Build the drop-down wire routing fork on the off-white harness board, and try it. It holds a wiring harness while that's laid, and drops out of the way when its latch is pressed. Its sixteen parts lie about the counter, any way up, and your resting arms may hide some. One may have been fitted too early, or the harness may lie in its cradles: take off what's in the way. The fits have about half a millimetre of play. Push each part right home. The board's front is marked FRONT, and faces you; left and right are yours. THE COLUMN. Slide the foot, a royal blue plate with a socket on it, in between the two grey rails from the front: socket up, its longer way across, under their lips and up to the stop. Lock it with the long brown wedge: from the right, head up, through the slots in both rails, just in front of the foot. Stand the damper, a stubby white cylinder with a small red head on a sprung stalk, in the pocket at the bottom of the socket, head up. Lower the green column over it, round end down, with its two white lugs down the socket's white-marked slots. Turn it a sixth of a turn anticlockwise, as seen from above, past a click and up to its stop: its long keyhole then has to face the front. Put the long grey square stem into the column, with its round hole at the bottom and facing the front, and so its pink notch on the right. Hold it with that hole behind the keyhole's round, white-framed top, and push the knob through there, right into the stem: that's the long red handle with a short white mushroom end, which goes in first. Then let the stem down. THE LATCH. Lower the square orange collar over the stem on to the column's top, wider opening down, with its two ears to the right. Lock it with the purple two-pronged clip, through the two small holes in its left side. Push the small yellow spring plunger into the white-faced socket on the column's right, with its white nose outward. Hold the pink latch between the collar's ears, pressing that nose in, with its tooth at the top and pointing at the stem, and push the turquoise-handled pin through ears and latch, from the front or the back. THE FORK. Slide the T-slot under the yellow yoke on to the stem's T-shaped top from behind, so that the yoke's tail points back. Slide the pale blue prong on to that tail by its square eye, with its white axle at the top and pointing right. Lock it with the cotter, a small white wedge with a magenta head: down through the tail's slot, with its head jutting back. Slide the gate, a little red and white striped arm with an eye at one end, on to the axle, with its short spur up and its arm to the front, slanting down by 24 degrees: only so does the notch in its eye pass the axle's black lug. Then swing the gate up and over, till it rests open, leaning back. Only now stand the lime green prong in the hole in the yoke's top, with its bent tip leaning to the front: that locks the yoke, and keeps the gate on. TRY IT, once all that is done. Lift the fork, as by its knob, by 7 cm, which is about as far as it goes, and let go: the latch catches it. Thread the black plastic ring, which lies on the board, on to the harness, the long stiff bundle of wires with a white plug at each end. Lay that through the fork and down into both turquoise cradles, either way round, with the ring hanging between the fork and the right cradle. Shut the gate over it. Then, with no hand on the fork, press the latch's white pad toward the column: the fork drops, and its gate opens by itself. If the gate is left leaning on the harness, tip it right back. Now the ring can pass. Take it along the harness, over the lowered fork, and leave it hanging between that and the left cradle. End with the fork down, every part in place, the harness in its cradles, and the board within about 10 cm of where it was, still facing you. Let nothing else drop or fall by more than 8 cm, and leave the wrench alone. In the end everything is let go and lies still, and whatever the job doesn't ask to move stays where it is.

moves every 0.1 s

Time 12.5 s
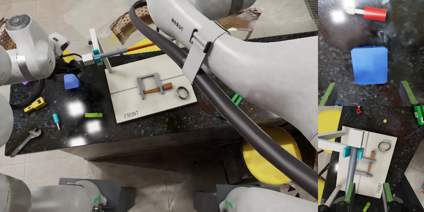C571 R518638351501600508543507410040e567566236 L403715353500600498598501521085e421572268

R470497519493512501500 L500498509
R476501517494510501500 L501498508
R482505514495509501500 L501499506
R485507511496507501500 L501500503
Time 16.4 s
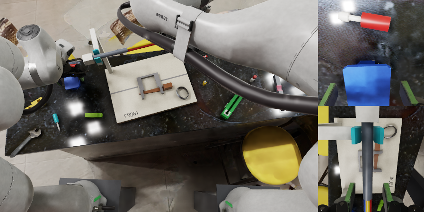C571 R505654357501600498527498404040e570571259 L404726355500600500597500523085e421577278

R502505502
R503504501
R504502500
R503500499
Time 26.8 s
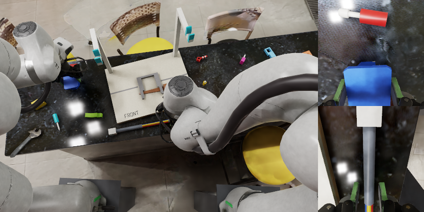C571 R513731313497600499519500402028e568576268 L404721354501600498598499521061e421575274

R501499498 L497441505
R502486498 L496455504
R502472498 L495472503
R502460502501498496500 L494486503
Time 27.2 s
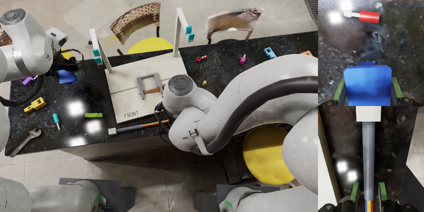C571 R511728312496600499519499402028e568575266 L405710355502600499598498521061e422571265

R505451506502496492500 L494494503
R504462512504493485500 L494495504
R501476517505490479500 L494495506
R495489521506490477507 L495494506
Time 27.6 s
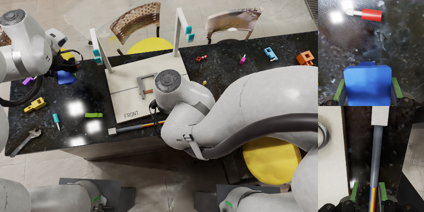C571 R512719315510599504526502404028e566572258 L404710354501600499598499521061e421571265

R490499524505492476507 L497495506
R486502527505493477508 L499496506
R483503529505495478500 L500498505
R480500531505496477506 L500500503
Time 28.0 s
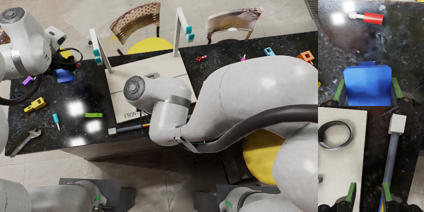C571 R509718321532594514535502406037e561576264 L404708355500600500598500521061e422571264

R478496533506498477500
R475492534506499476506
R474490534507501475500
R473489533507503475500
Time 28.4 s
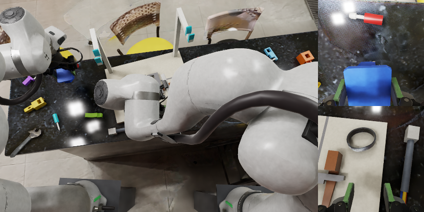C571 R503715329553582524538503408043e550584272 L404708355500600500598500522061e422571264

R472490532507505475500e444549523
R473492531506507477500e442554519
R474493529505508478500
R481496521502507484500
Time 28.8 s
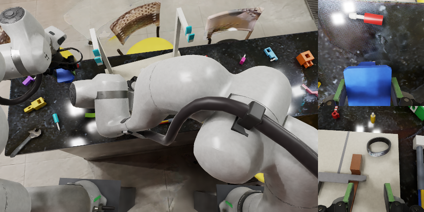C571 R496712337570566529535503406044e536595276 L404708355500600500598500522061e422571264

R487499520501507485500
R494500520501508484500
R497499516500507487500
R500503511498506491500e478530502
